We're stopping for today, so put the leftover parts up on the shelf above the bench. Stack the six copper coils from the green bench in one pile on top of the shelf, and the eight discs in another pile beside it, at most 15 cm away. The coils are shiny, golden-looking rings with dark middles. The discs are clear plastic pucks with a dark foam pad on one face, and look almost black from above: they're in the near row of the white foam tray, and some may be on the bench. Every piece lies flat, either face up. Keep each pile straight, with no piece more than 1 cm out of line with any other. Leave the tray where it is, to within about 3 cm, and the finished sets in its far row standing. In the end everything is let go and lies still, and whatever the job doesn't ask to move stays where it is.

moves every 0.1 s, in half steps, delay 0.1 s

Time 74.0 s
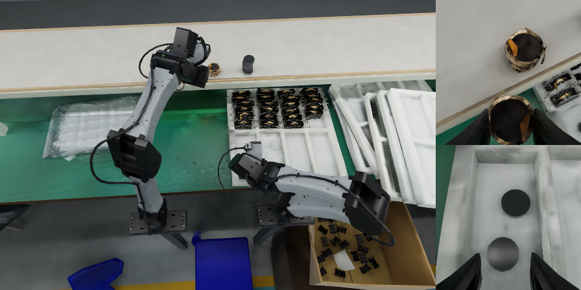C561 R530714350498574568600499504046 L487658406526578557592497462041

L533438539519496497500
L510442522517494497500
L499446513517496497500
L493450506516496498500
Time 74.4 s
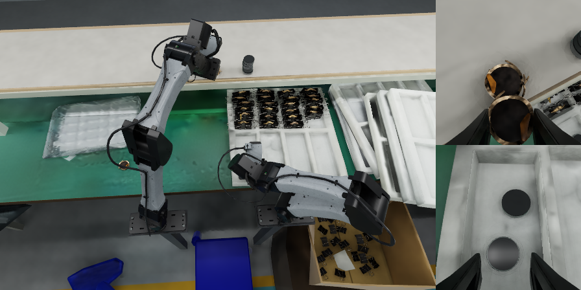C561 R530714350498574568600499504046 L494656412526577558592498461041

L493452506516496498500
L493452506516496498500
L493454506514498498500
L496456505514498498500
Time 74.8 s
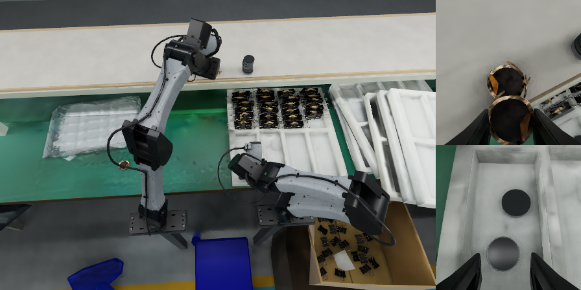C561 R530714349498574568600499504046 L494655412525576559593499462041

L497464501512498499500
L496476498507500499500
L497478497
L500480496
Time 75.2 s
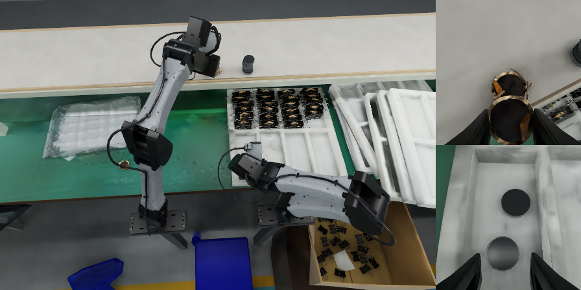C561 R530714349498574568600498504046 L494653413525575562593500463041

L498484495
L500490496
L499494497
hold
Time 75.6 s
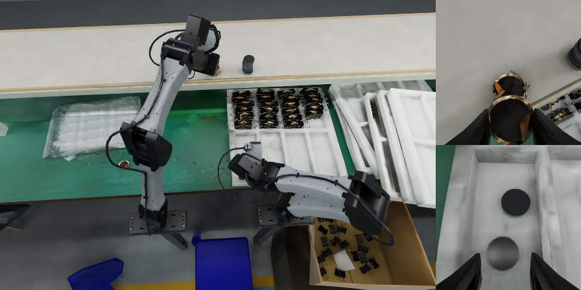C561 R530714349498574567600498504046 L493650412525573563593500463041

hold
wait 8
R498508505 L501510507
R496516514 L505516513
R496528514 L510530526
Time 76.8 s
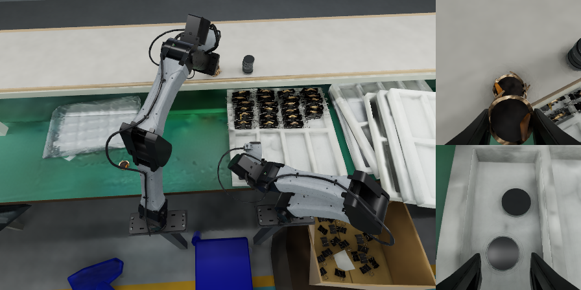C561 R529715350498574568600499505046 L493649413526573564593500463041

R505540509 L514548537
R509542504 L515560540494498504500
R510536502 L515574540489498504500
R510526502 L512566532489498504500
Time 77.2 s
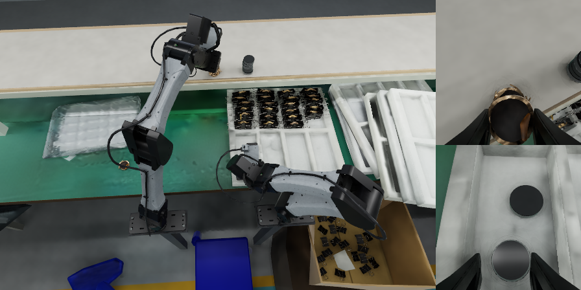C561 R528720351496574567600499506046 L495650417527570566593500463041

R510518502 L509556524489500504500
R508516501 L506546516492500503500
R507514499 L505538513493500501500
R507514499497502501495 L504534511493500501500
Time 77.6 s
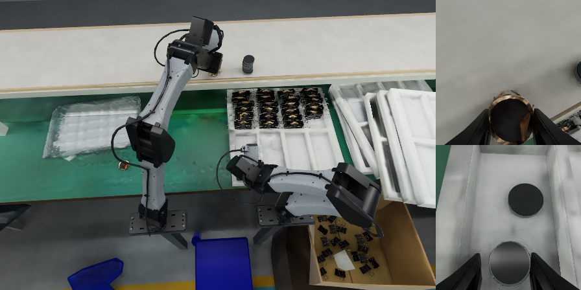C561 R528721351498573568600498506046 L496654419526571565593500463041

R505514498497502501495 L503538508492500503500
R505512498497502501492 L503538508492498503500
R504506500497502501492 L503538508492498503500
R504502502499502502492 L501538507492498503500
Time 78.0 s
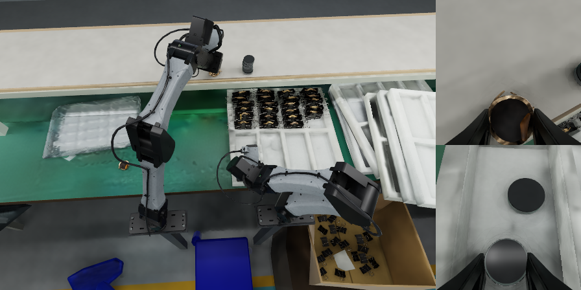C561 R529723351497574567600498506037 L496654420527571566593500463041

R501498503502502501492 L501534507492500503500
R501498503502502501492 L501522503495500502500
R502498501502502501495 L500508500
R502498501502502501495
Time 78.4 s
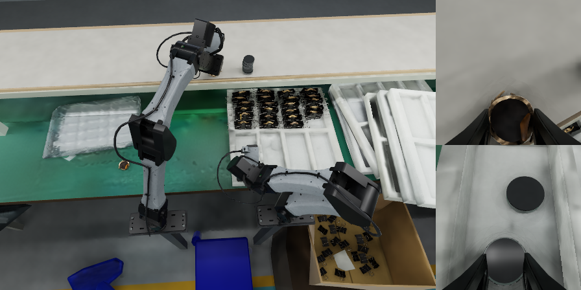C561 R529723351497574567600498506034 L497658421526573563593500463041

R502498501502502501506
hold
L499500497500500500514
L499500497500500500513
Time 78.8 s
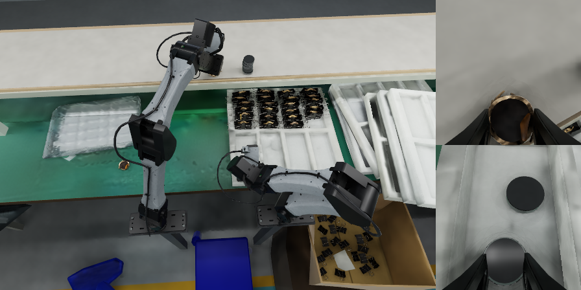C561 R529723351497574567600499505034 L497658421526573563593500463043

L499498497500500500507
L500492500
L500492500
L500490500
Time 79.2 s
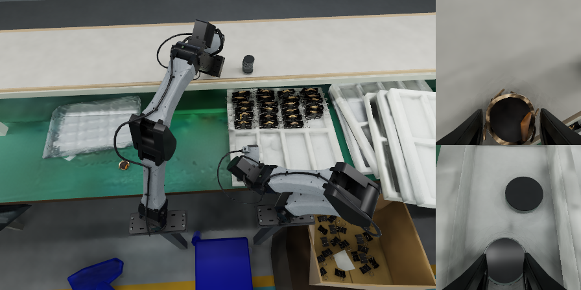C561 R529723351498574567600499505034 L497659421525574563593500463053

R499486502 L500492500
R499474502 L500492500
R496436505 L495486487500500500505
R488400512 L489480475500500500505
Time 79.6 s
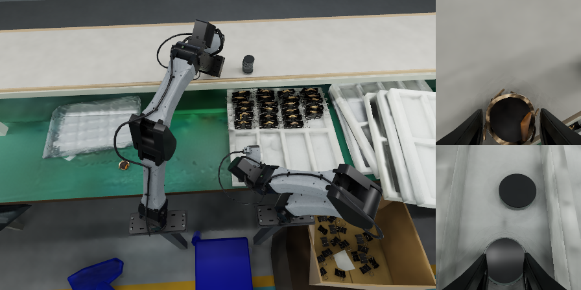C561 R531723350500575566600496505034 L497659420525574563593500463054

R475354541507494510500 L473468444
R474334563506492511500 L456454412505498498500
R476334581503484508500 L421462389508490497500
R475342590500476504500 L391480387510482498500
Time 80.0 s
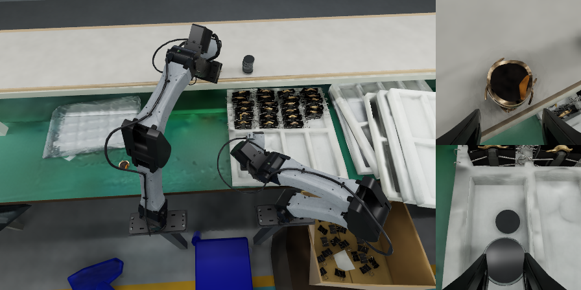C561 R532702356501574567600498501034 L492659411524576561593500463057

R476354597498470499500 L366520393505474498500
R475362599498466499500 L361550404501468498500
R474362600498464499500 L362572411498464499500
R474360600499462502500 L365578415498462499500
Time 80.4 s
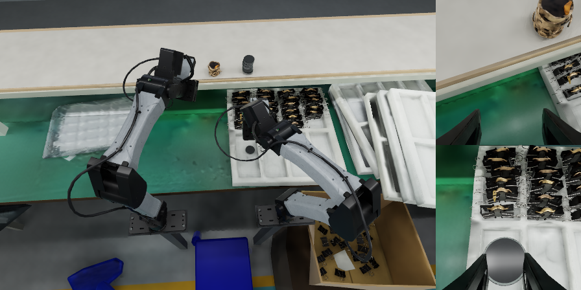C561 R532679373498574567600498505034 L471661392517573566597499475057

R472360606501462503500 L366580417500460500500
R473362608501464503500 L368582418500458500500
R473372613503466503500 L368584418500458500500
R475382618504470506500 L370586419499458502500
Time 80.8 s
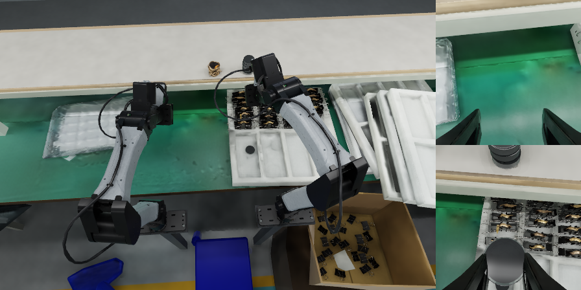C561 R532658391492576565599498515034 L448675378502573568600499498057

R477408608504474506500 L372588418499462502500
R478430598504478506500 L377588418499466502500
R480456568505482504500 L381592418500472500500
R482468549505484504500 L389592421500476500500
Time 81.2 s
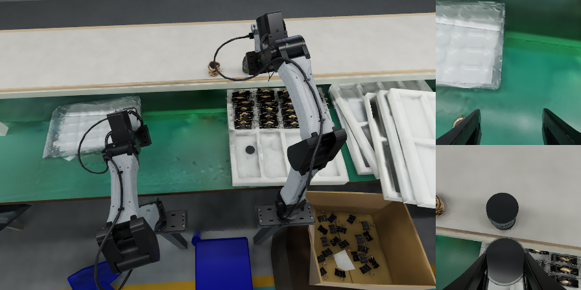C561 R531645409487576564598498522034 L424689363481573566596500527057

R485476524502488505500 L406608431498482499500
R487480514504490506500 L423620441499488497500
R489486506502490505500 L459626460497496497500
R491488505503492503500 L487624475496500494500
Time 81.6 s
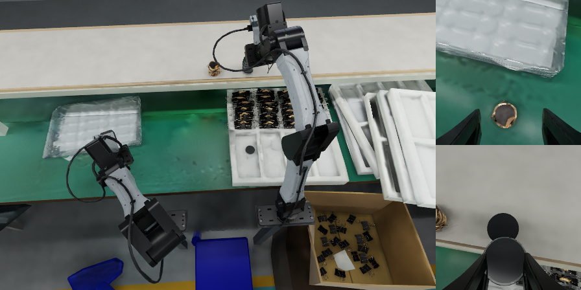C561 R530643413486576564597498524034 L404705352468571563590501544057

R491488505503492503500 L509594489496504494500
R491488505503492503500 L513568491495504491500
R494492504503494503500 L512538492498504495500
R495498502 L509520495
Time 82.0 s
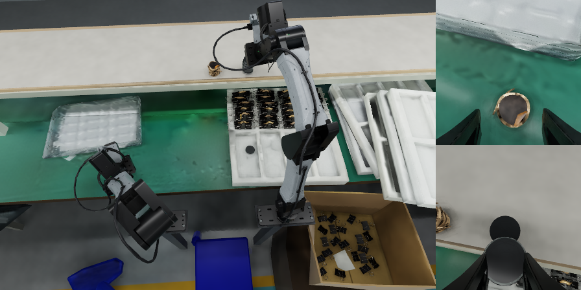C561 R529642413484575564597499526034 L403719350469572562590500544057

R497500503 L509514495
L506510496
L507512494
L507512494
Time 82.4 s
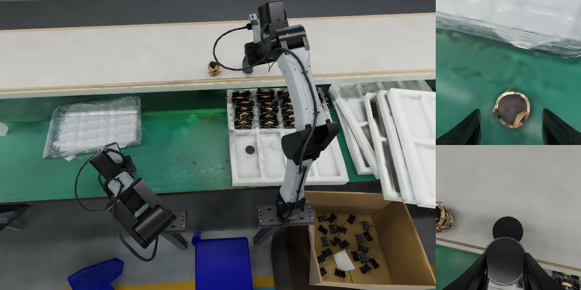C561 R529642413482575564596500528034 L403720350469572562590500544057

L506510496
L503504499
hold
hold
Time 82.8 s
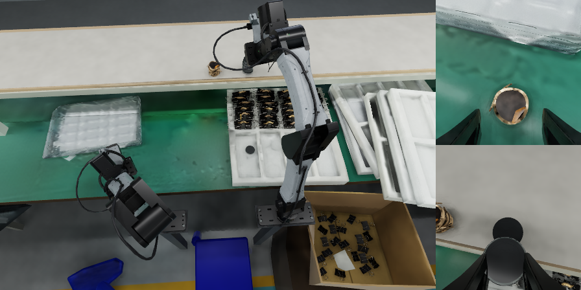C561 R529642414482574564596500528034 L404721350471573562590499543057

hold
R498508510 L498510505
R495516520 L495518511
R491530533 L496532514
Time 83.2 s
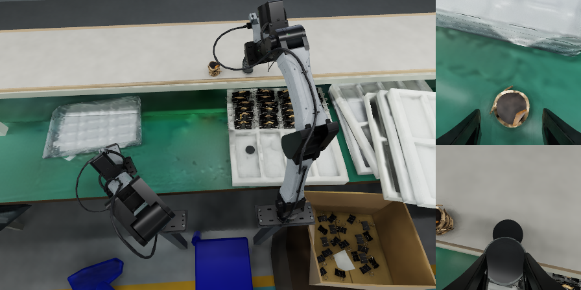C561 R528642415482574565596500528034 L403721350470572563590500543057

R491542540 L496538514
R493540534 L500538509
R496532523494500499500 L505534504
R499520508 L506524501
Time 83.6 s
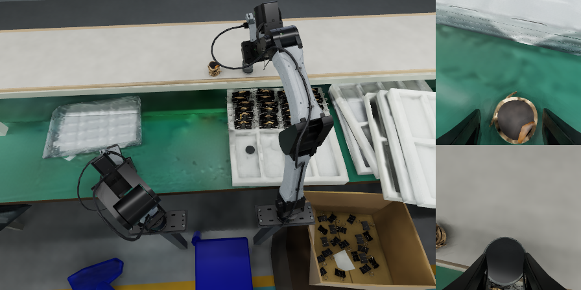C561 R527647421482574565596500527034 L402727352470572563590500543057

R499508502 L504518500
L504510502498498499495
R499496497 L504508500496498498495
R499496497 L505508498495498496492
